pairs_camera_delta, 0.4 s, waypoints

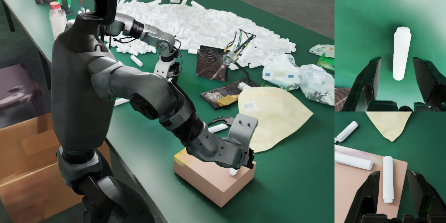R 184 104 805, 39 11 91, 85 33 -41, 35. L 8 -118 1242, 6 69 72, -93 -22 29, 40. Camera 693, 0 -79 -61

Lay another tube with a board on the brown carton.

R: grip=+1 | L: position x=-2 y=+6 z=+8 rotation rx=+0.1 ry=-0.6 rz=+0.1 grip=-30
